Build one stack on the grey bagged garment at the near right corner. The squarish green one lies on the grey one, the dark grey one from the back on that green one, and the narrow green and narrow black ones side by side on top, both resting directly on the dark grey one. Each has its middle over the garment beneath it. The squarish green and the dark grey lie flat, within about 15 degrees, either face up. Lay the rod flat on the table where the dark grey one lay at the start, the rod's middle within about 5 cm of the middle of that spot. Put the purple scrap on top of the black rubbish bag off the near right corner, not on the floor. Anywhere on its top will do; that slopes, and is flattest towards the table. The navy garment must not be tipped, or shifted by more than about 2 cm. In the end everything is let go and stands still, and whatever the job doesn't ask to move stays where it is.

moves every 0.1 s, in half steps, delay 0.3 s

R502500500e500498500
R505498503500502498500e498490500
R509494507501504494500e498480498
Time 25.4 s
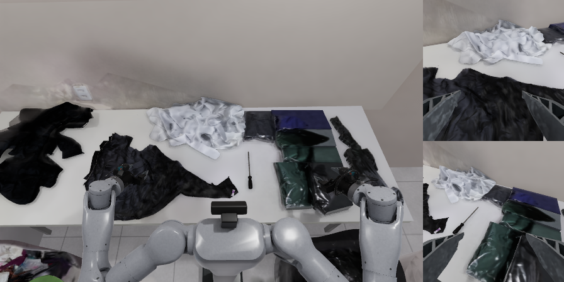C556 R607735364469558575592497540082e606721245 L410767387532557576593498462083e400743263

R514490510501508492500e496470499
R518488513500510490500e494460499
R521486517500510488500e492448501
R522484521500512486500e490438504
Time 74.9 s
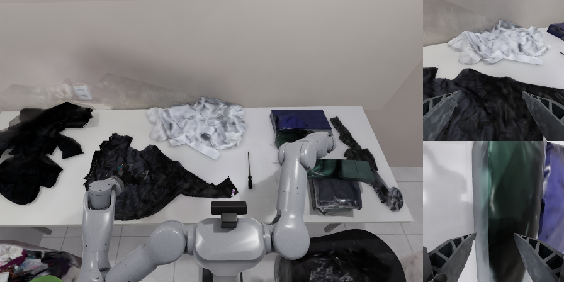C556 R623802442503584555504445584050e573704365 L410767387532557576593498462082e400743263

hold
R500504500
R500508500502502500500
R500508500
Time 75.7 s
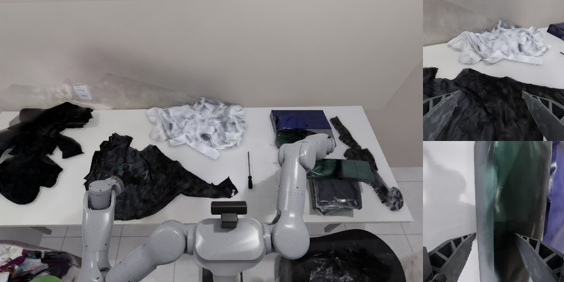C556 R623805442503583556505444583044e574706365 L410767387532557576593498462082e400743263

R498514486494500501483
R498516486494500501484
R498516486494500501484
R498516486
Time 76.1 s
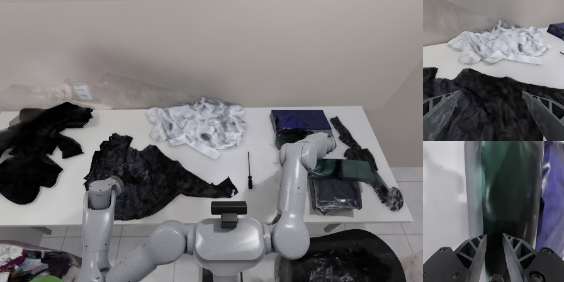C556 R623804443503582557505443582017e574705365 L410767387532557576593498462082e400743263

R497504480
R498494476
R499494478496500501486
R500496490498500500487
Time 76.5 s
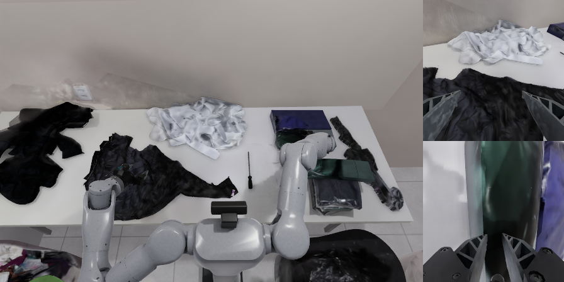C556 R623804443503583556505444582016e574705365 L410767387532557576593498462082e400743263

R500498498500500500487
hold
hold
R500490500e502492498
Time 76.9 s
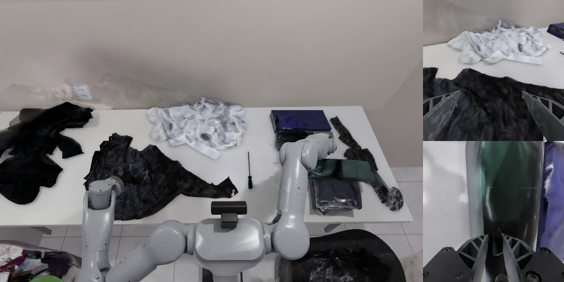C556 R623803440503584555506445583014e574703364 L410767387532557576593498462082e400743263

R500470500496500501490e512472488
R500440502e526448474
R501404508498502502490e539426455
R500374510499502504490e547414440
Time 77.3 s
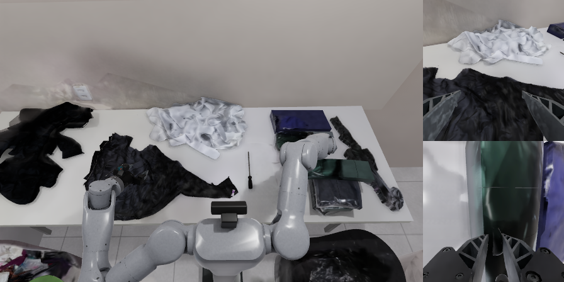C556 R623803440503584555505445584014e574702364 L410767387532557576593498462082e400743263

R496348513e553412425
R496332513509498503490e555416412
R493326507511498502490e554428406
R496330501512500502490e550442407
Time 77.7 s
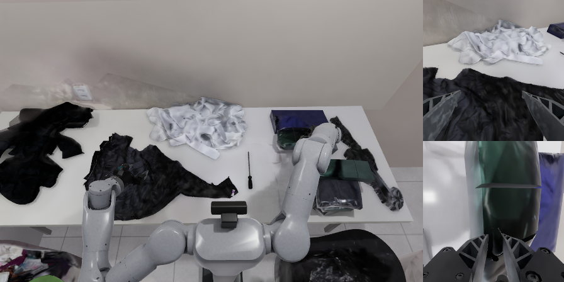C556 R623785438503588548505452588014e582688354 L410767387532557576593498462082e400743263

R497344496512500502490e543458416
R499374496512500502490e534472432
R500418500510500500490e521486456
R500460502506500501490e509494480
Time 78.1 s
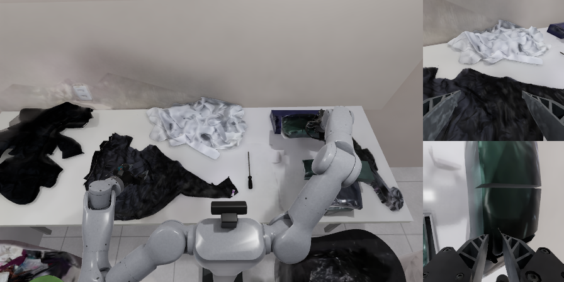C556 R623755437503586550504450586014e591675338 L410767387532557576593498462082e400743263

R498486502
R498494502
R500494502
R503494504
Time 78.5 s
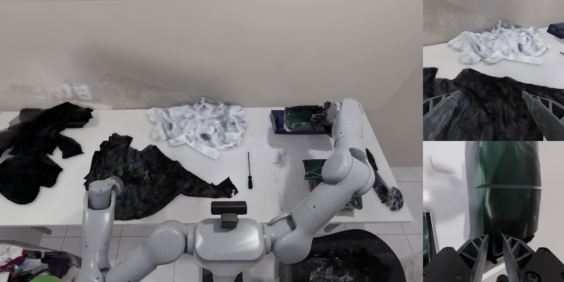C556 R623742436503584554504446584014e595672330 L410767387532557576593498462082e400743263

R503494504
R500494502
R500498502
hold
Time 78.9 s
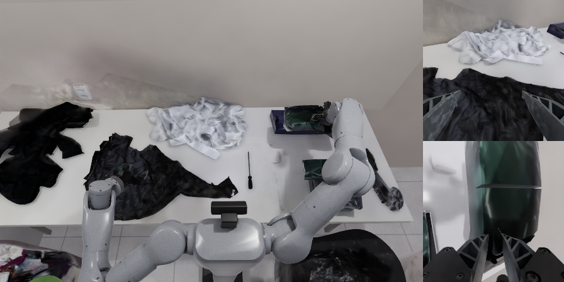C556 R623742436503584554504446584014e595672330 L410767387532557576593498462082e400743263

R503496495e499496496
R513484482499500496490e497488484
R528468459498498490490e495476466
R543452437500498486490e491466447
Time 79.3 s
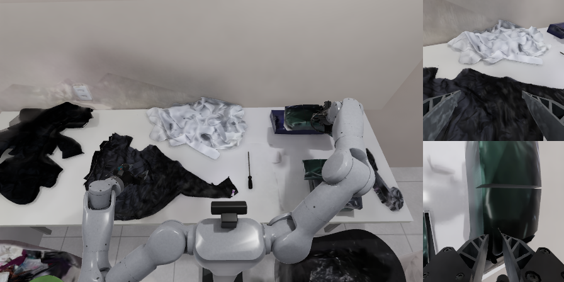C556 R623741436502584554504446584014e595671329 L410767387532557576593498462082e400743263

R555442414499500484490e491462429
R564438393499500484490e490460412
R567438374498502486490e488464399
R566446356498504490490e488470386
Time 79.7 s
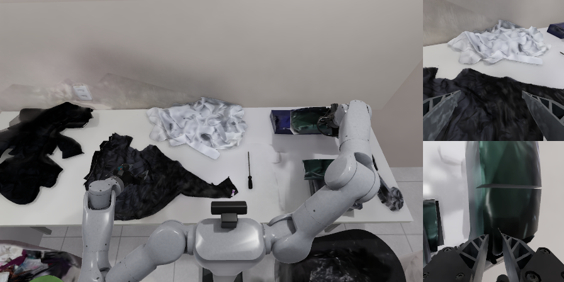C556 R630736426508584553500446584014e594667322 L410767387532557576593498462082e400743263

R560460341499506494490e486480375
R550476332500506498490e485492369
R536494334503506504490e483504369
R521512341504506510490e484516373
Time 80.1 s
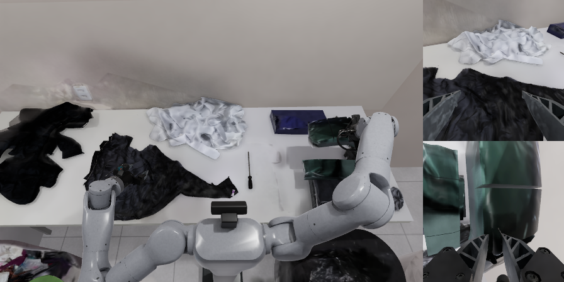C556 R643727400515585551496449586014e592661303 L410767387532557576593498462082e400743263

R505528355504504512490e485526381
R490538376506502513490e485534393
R480542400506500515490e486536409
R476538423506500513490e488536427
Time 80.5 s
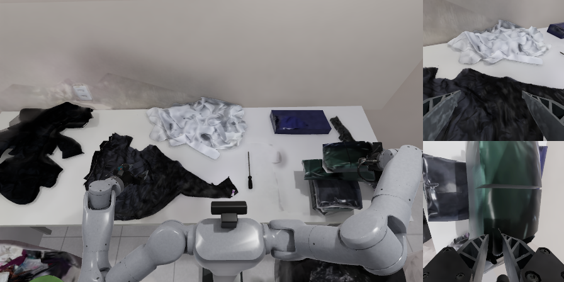C556 R649728368514585550501449586014e589663279 L410767387532557576593498462082e400743263

R479530447506500511490e491530445
R485518468503498508490e495520466
R494506487e496508486
R497500496
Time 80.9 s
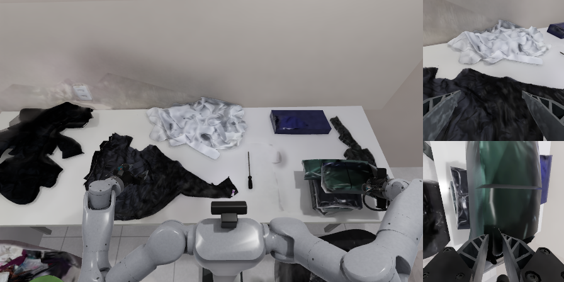C556 R646736349506584553506446584014e587669262 L410767387532557576593498462082e400743263

hold
hold
hold
hold
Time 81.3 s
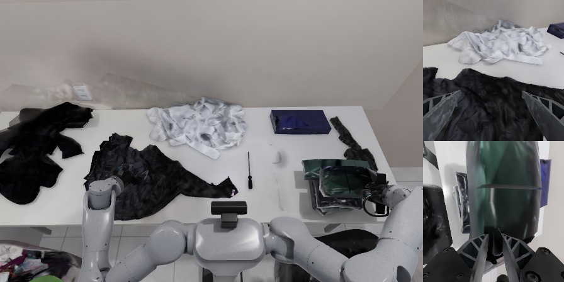C556 R645738346504584554507446584014e587671259 L410767387532557576593498462082e400743263

R500518498500502500490e502502498
R496566499498504500490e512508498
R486618500e524516500
R466642501e533520501
R454628503501496504490e531520501
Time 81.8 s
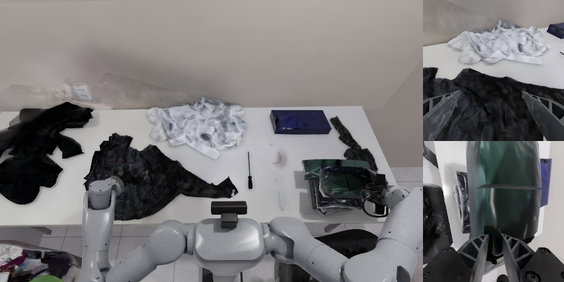C556 R645740346505584554507446584014e588671259 L410767387532557576593498462082e400743263

R460586504e522514500
R476538504e510506500
R492510501
hold
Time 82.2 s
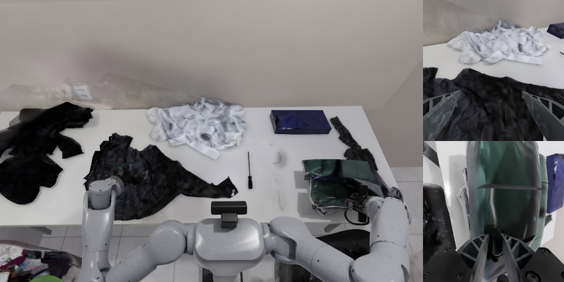C556 R641762346506584554507446584014e592674259 L410767387532557576593498462082e400743263

hold
hold
R498502500500498500538
R498502500500498500538
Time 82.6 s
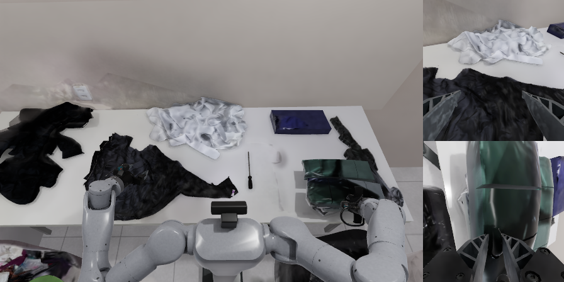C556 R638767347504584554507446584014e593675259 L410767387532557576593498462082e400743263

R498500502502500500530
R500502500500500500510
hold
hold
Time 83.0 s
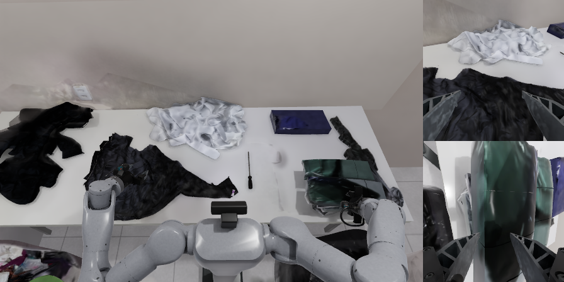C556 R638767347504584554507445584045e593675259 L410767387532557576593498462082e400743263

hold
R501490492
R500480486
R501472484
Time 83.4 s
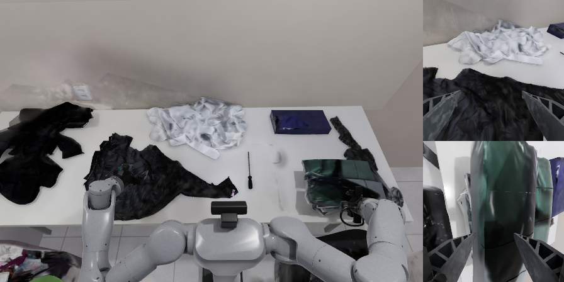C556 R638767347504584554507445583050e593675259 L410767387532557576593498462082e400743263

R502470486
R503480491
R503482493502500498476
R500478490502500500476
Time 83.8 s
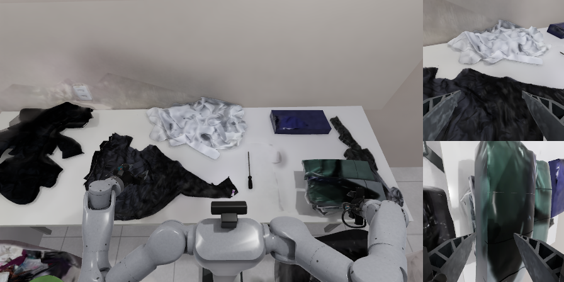C556 R638765344503584554507446584050e591674258 L410767387532557576593498462082e400743263

R501482494502502500486
R504490499
R502496502
hold
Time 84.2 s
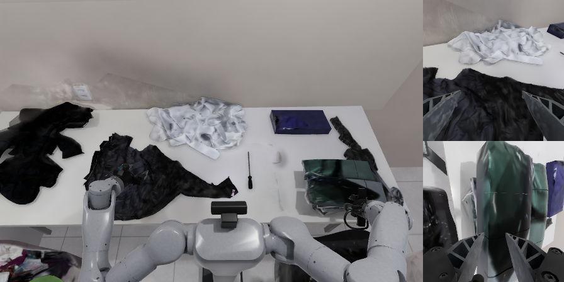C556 R637761342503584554507446584028e588673256 L410767387532557576593498462082e400743263

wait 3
R496498511502500502500e502502502
R488498536513502508500e514508502
R473500573525506516500e531518503
R460498606536512525500e548528507
R449492628544514534500e561538513
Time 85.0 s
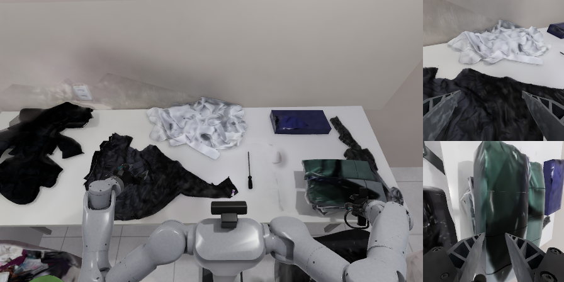C556 R638760343504583555507445583027e587673256 L410767387532557576593498462082e400743263

R445486638549518541500e572548519
R444484643548524547500e579558526
R443488637543530552500e582566533
R444494629537532555500e582574544
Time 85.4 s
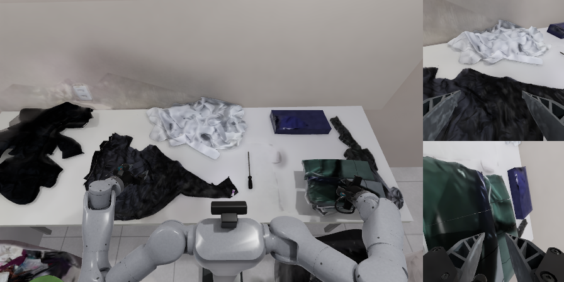C556 R631757366498564577529427562027e597679258 L410767387532557576593498462082e400743263

R439506615530532558500e580578554
R433524598517532558500e573582563
R422544581505530554500e564582571
R405558566493524548500e555580576
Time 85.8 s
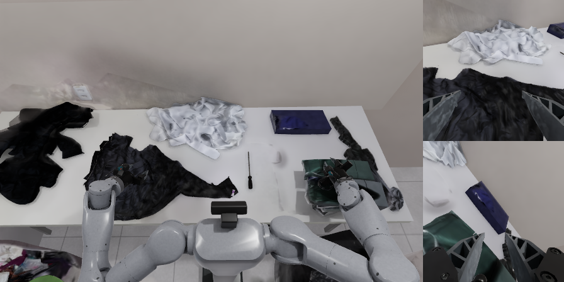C556 R625754389501540592562428531027e611690263 L410767387532557576593498462082e400743263

R392566548485518543500e545576582
R382564533479512536500e533572582
R377560518476504528500e523564581
R377552505475498522500e516556576
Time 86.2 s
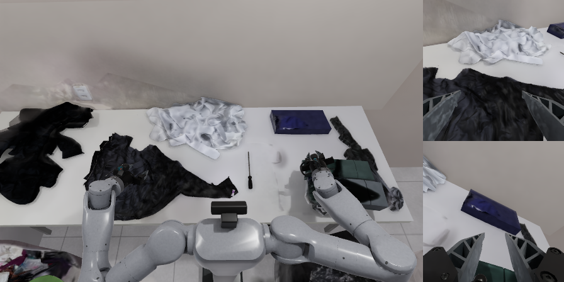C556 R614762405512538592589455507027e623705276 L410767387532557576593498462082e400743263

R390542497478494514500e509546567
R406532493481492509500e503536558
R427524489485492506500e501526544
R452514493492494503500e500516526
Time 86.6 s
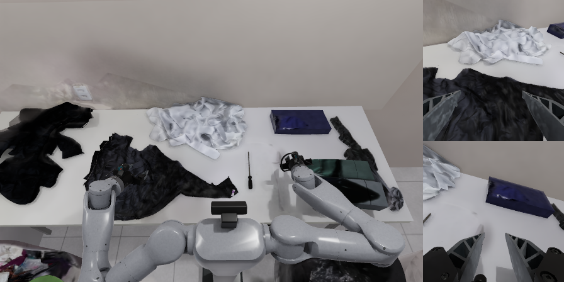C556 R591775408509557582597476506027e628718292 L410767387532557576593498462082e400743263

R477506498e500508514
R492504499
hold
hold
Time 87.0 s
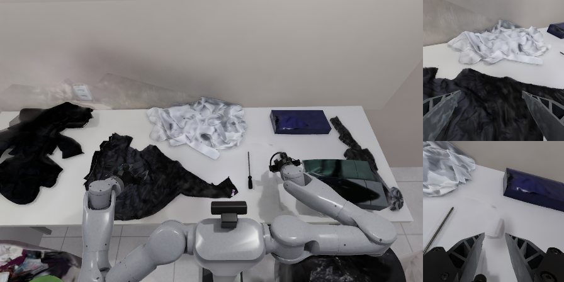C556 R579779406504564577597480512027e629723299 L410767387532557576593498462082e400743263

hold
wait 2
R490506504497500505500e500506510
R463524512492504515500e498518537
R426544520486508529500e491532572
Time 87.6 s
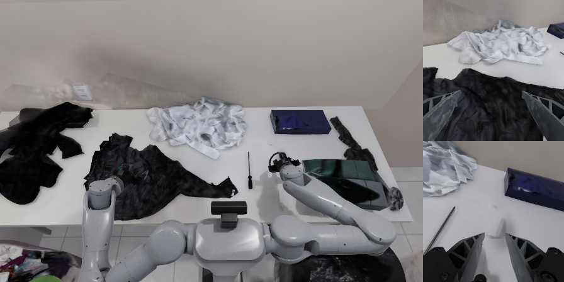C556 R578780406503564577597481512027e629724301 L410767387532557576593498462082e400743263

R390560522479508534500e481534606
R376564520472506529500e466520631
R377560514468506515500e450500642
R398550506470506503500e437480638
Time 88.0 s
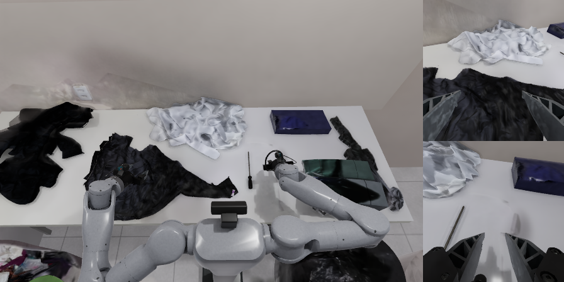C556 R569787408498571571600496508027e627727310 L410767387532557576593498462082e400743263

R423540500474506492500e434466618
R457526499482506487500e441462588
R478510501490504487500e460470553
R492500503497502494500e481484523
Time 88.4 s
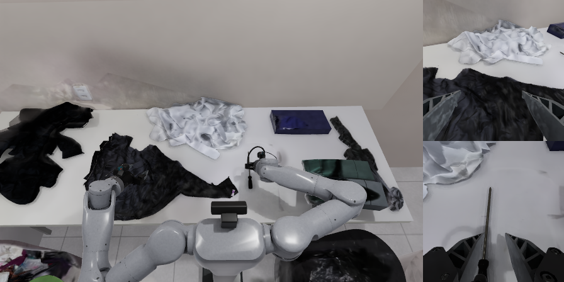C556 R549801408495585553600506500027e619727334 L410767387532557576593498462082e400743263

R496498503
hold
hold
hold
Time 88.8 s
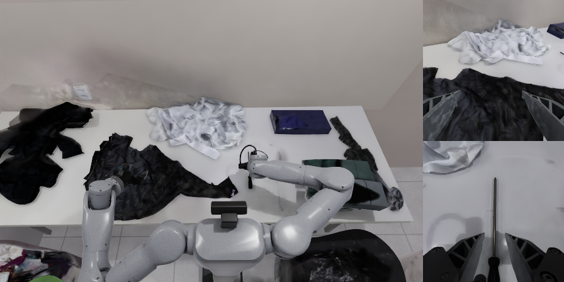C556 R545803408502588547600500497027e611722344 L410767387532557576593498462082e400743263

R498524500e495504507
R500568498e485512519
R501584494e481516521
R503552491e488510514
R499514496
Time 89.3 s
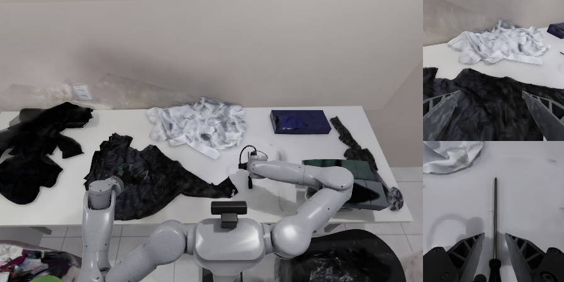C556 R545806409501588548600501496027e611723345 L410767387532557576593498462082e400743263

hold
hold
hold
R500504500
